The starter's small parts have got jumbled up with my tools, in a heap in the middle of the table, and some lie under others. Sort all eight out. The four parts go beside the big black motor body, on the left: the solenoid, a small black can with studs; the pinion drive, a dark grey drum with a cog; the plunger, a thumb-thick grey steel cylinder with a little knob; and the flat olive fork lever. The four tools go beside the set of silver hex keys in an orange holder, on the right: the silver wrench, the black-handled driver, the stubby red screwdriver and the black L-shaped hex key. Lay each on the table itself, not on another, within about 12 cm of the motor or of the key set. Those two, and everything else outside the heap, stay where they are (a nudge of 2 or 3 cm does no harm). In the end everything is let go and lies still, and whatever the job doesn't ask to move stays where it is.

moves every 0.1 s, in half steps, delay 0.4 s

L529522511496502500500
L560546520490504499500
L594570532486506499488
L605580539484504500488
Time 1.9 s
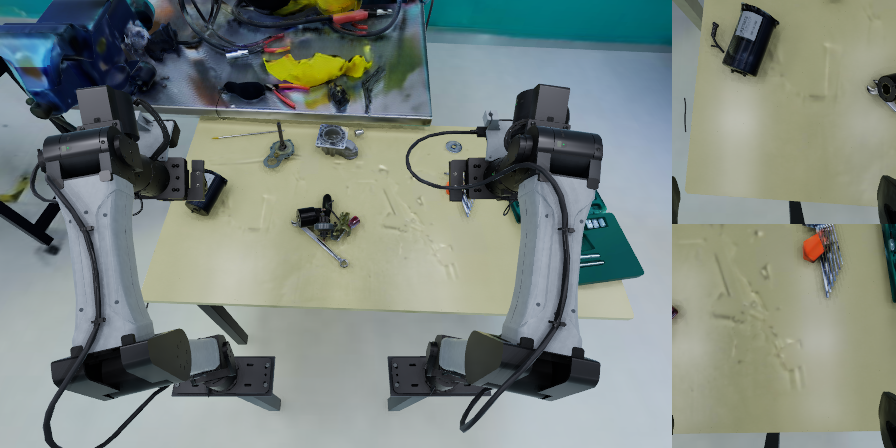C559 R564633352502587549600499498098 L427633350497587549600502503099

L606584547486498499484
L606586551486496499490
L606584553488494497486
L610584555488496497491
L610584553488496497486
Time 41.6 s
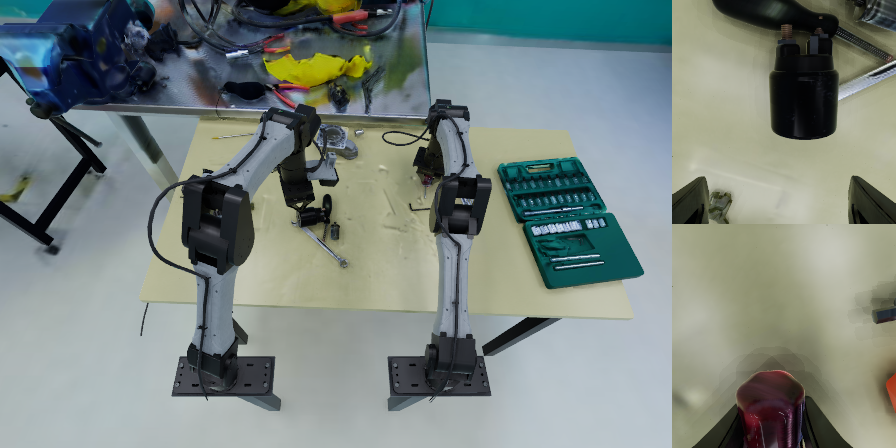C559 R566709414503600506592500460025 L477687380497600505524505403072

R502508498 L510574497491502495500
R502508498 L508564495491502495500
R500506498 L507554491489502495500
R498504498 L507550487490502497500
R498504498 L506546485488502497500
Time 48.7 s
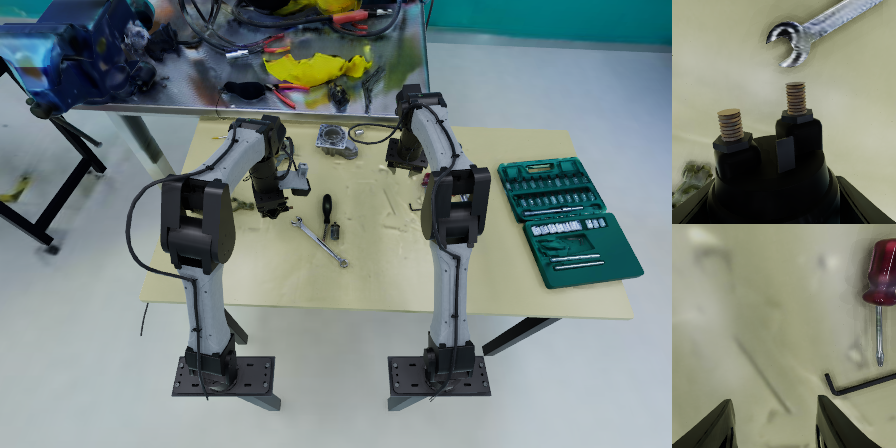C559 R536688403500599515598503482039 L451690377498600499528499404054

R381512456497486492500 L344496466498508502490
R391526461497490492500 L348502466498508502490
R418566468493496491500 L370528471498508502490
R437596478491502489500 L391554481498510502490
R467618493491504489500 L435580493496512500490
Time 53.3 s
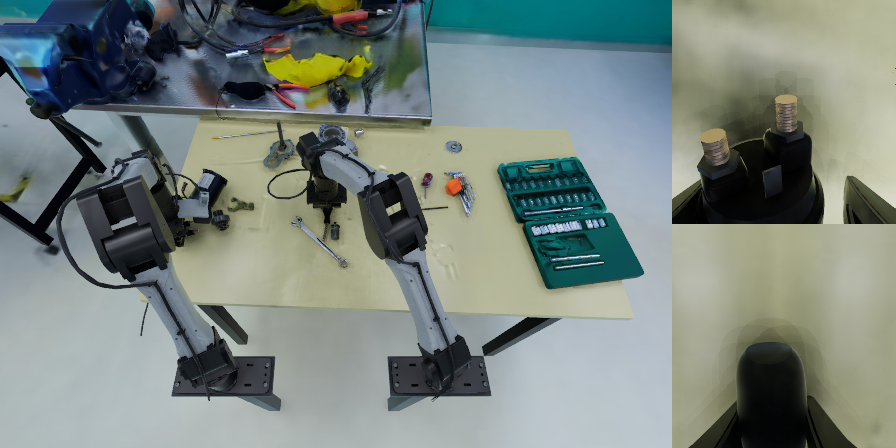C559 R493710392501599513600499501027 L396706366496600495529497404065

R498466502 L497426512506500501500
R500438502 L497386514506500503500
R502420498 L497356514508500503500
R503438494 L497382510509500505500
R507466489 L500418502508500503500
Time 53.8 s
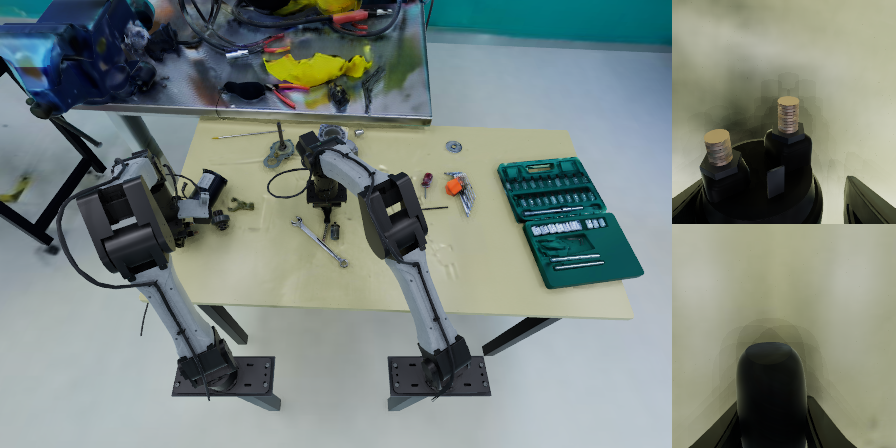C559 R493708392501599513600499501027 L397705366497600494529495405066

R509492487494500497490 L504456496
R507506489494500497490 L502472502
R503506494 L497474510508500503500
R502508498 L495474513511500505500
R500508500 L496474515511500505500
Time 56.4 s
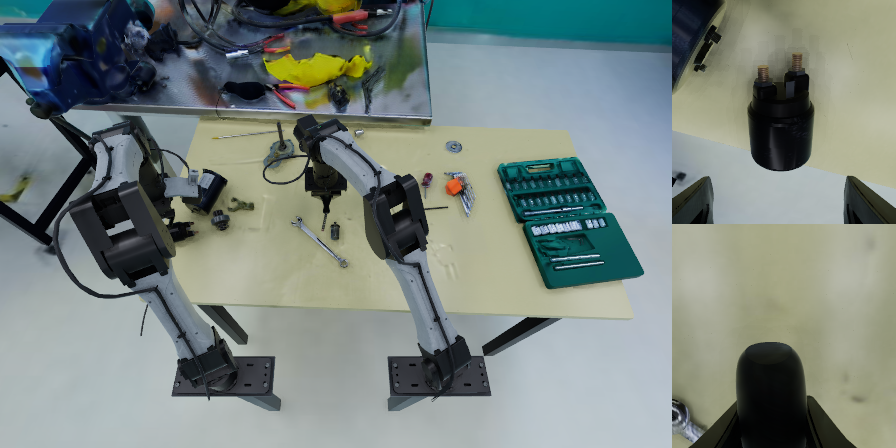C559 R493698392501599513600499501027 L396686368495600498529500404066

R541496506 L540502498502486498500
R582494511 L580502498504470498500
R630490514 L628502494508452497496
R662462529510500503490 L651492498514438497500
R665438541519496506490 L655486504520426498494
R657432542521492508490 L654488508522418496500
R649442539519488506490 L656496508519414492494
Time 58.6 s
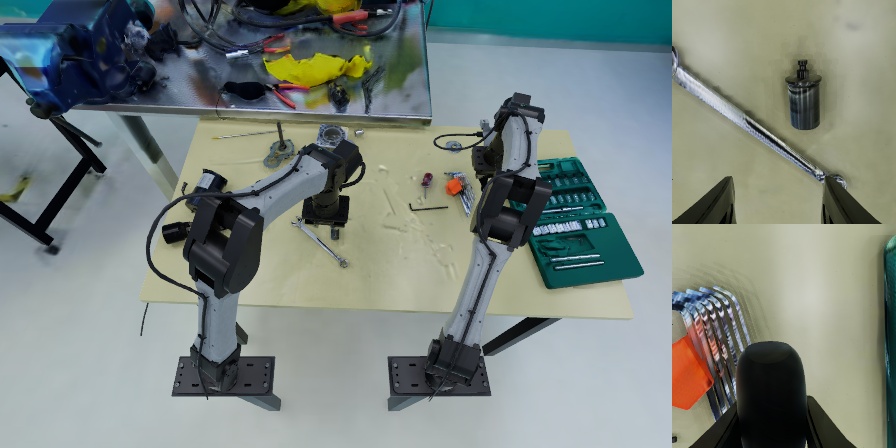C559 R605696407506598520600495495027 L497693364499600509600502493044

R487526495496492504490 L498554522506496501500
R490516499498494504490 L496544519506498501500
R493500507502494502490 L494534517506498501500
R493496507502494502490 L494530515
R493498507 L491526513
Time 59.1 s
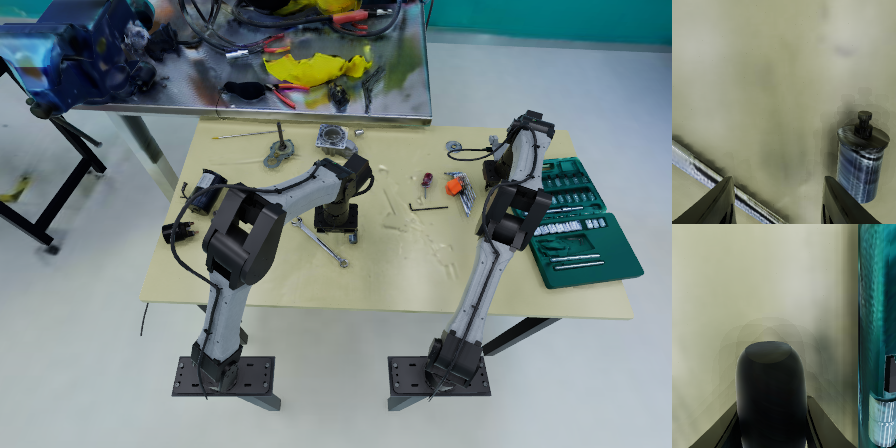C559 R610710405502599512600498498027 L500705366499599510600501497044

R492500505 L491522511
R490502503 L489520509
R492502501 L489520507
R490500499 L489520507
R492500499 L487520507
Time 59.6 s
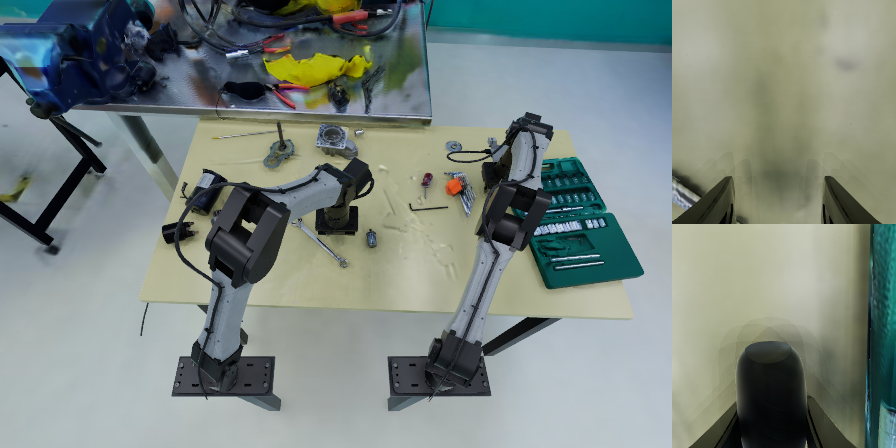C559 R610710406502599512600498499027 L501707368500599512600500497044

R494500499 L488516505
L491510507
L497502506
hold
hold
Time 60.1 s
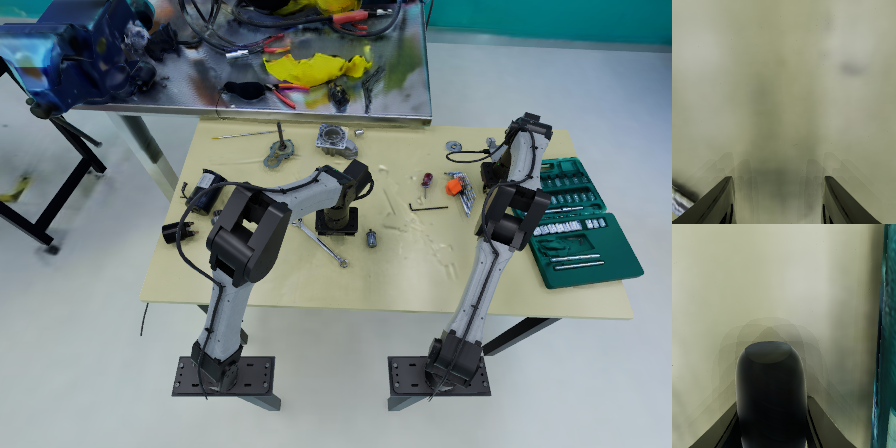C559 R609710406501599513600499501027 L500709368499599512600501497044

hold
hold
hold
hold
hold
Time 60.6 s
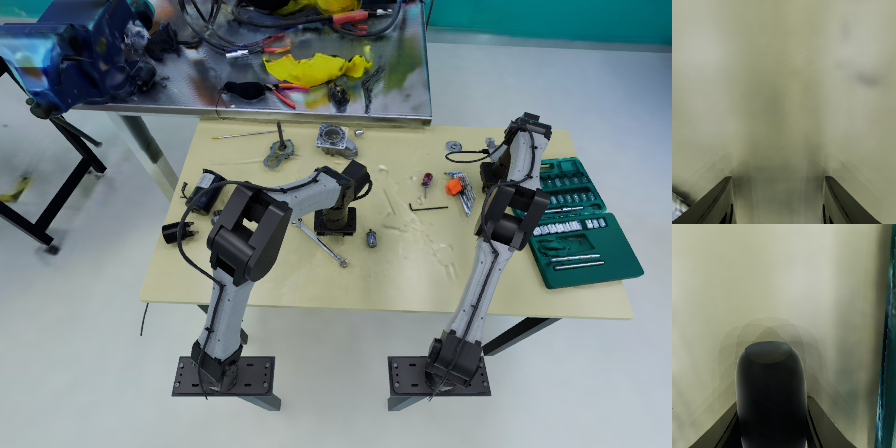C559 R609710406501599512600499501027 L499709369499599513600502498044

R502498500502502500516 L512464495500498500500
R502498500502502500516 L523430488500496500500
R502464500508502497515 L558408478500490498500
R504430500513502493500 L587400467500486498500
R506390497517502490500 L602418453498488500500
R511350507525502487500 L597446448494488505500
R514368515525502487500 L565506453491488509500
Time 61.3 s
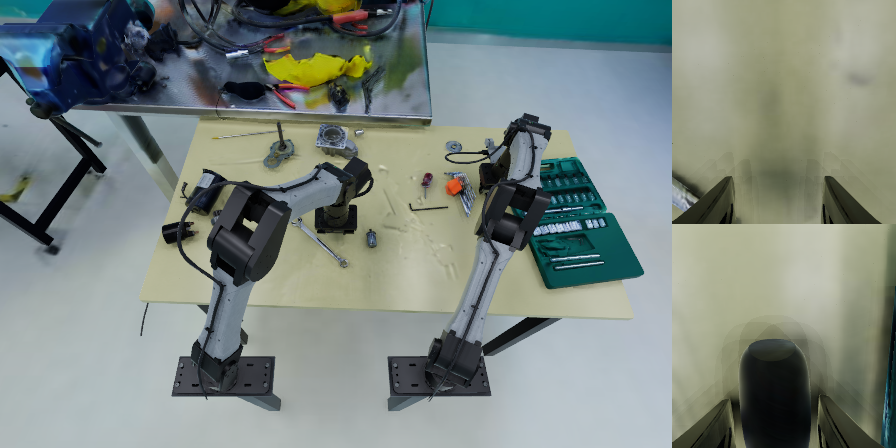C559 R608710405500599512600500501042 L502704369498599513600502500044

R511408507515502492500 L543544465491488509500
R508452501508502495500 L516566480493490509500
R506478499 L506568497496492504500
R506486497 L500558504
R506484499 L501550506
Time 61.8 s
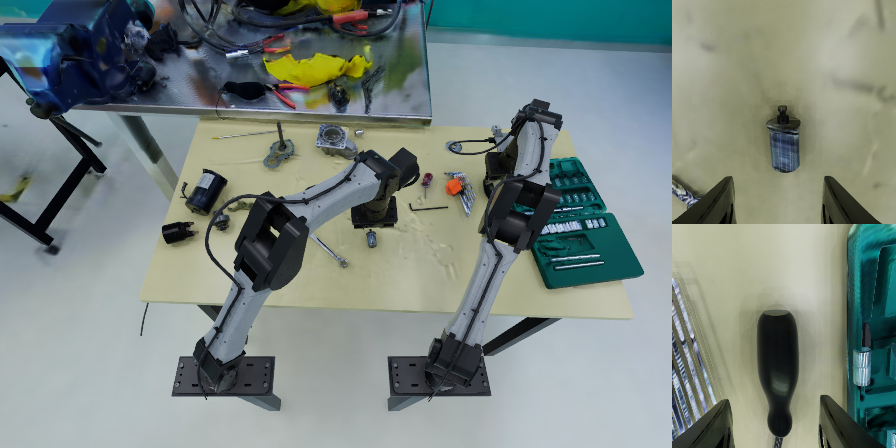C559 R608694405504598521600496501042 L523695363500599514600499503044

R506484501 L503538508
R506484501 L503530510
R506486503 L501522508
R504492502 L497518506
R502492502 L496512502
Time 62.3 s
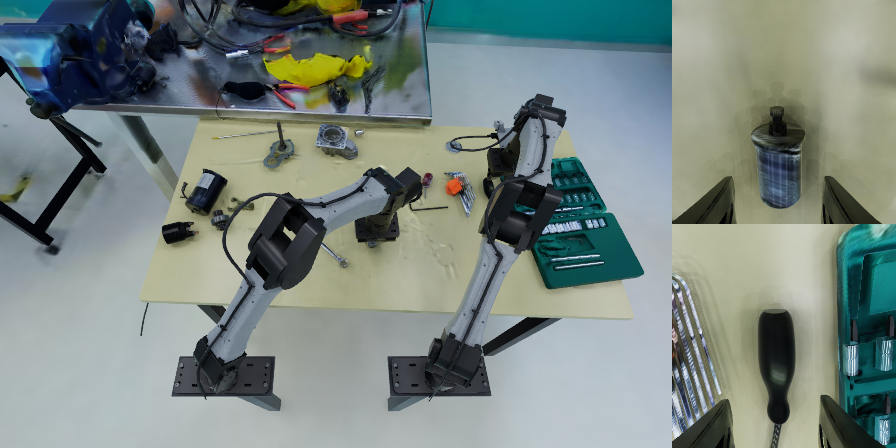C559 R608693405504598520600496501042 L524706362497599512600502505044

R502492502 L496508500
R502492502 L496508498
R502494502 L494508499
R500494502 L494508499
R500494502 L494506499
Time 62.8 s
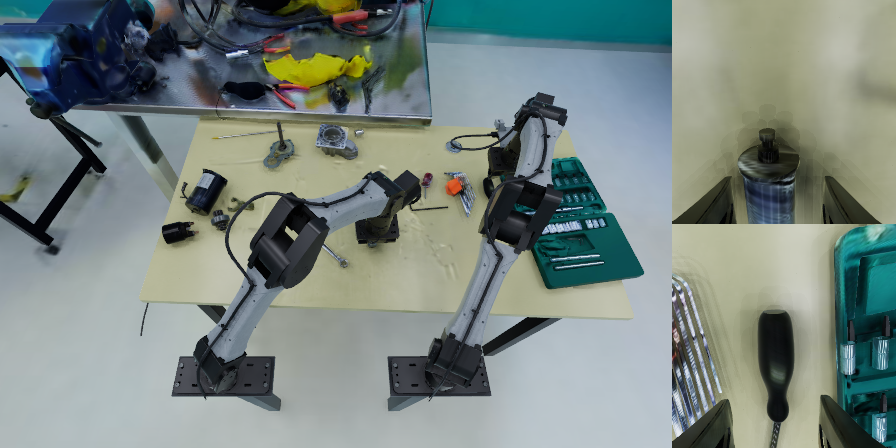C559 R608692405504598521600496501042 L524708363498599513600501505044

R500494500 L496504498
hold
hold
R500504500
R500504500
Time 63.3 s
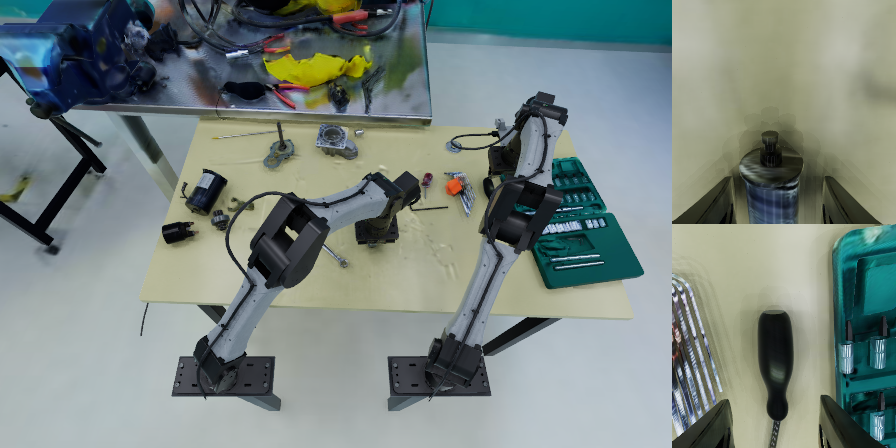C559 R608691405504597522600495501042 L524709363498599513600502506044

hold
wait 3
R500506500
R500508500
R500508498
R498508498
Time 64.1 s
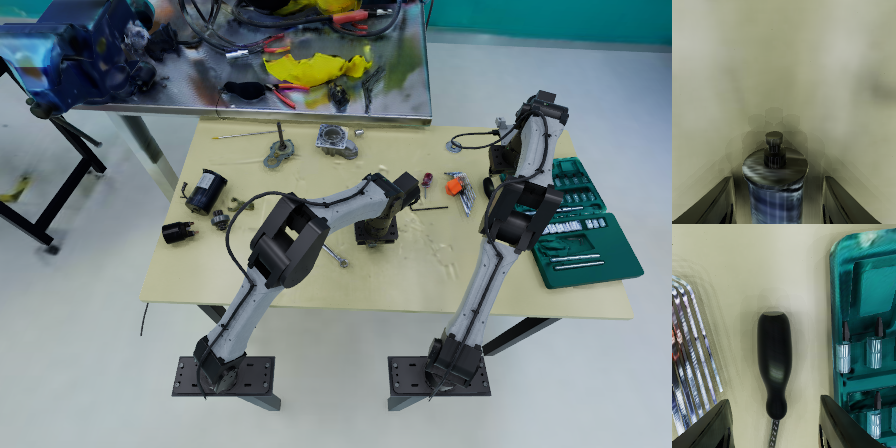C559 R608690405505597523600495501042 L524710363497599513600502506044

R498508498
R498508498
R500508498
R500506496
R500506498
R498506498
R498506498 L500498500500500500460
R500506498 L500498500500500500460
R500506498 L502498500500500500479
L500498500500500500479
L500498502500500500479
L502484502
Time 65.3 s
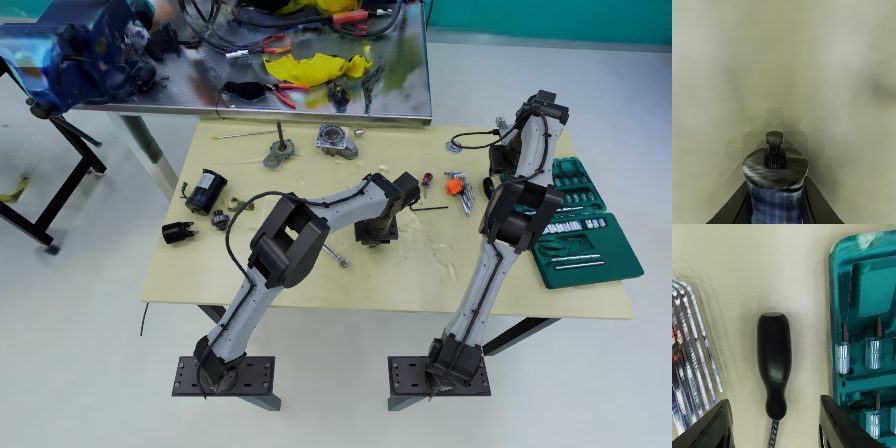C559 R608690405505597522600495501042 L524710363497599512600502506023

L502468502
L502438502
L504412504
L504424504
L500446500
L493468495
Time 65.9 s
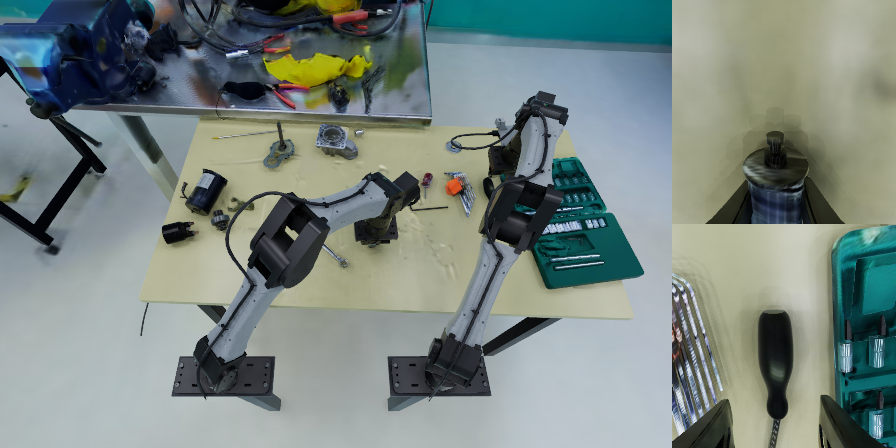C559 R608691405504598522600495501042 L523709363497599512600503506023

L495474494
L500474500
L502474502
L502474504
L505474506506500495490
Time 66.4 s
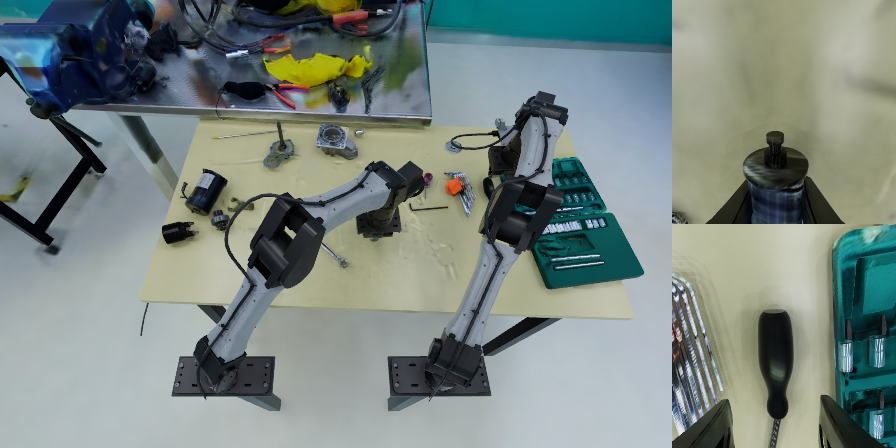C559 R608691405504598522600495501042 L524702363496599512600503506023

L505476506506500495490
L505480506
L504490504
hold
L500506498
